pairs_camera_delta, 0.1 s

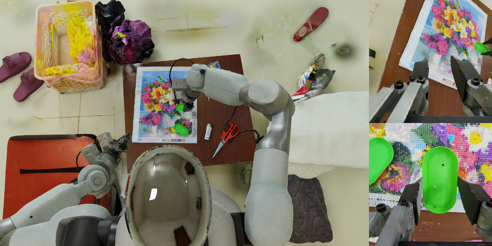R -2 -74 1437, -19 33 93, -5 -95 32, 39. L -237 52 1262, 20 -43 88, 84 -39 -38, 25. Camera 1397, -1 -31 -95

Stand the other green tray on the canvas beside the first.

R: position x=-20 y=+10 z=+27 rotation rx=+0.3 ry=+0.2 rz=+1.0 grip=-39 | L: rotation rx=+0.0 ry=-0.1 rz=-0.1 grip=+1
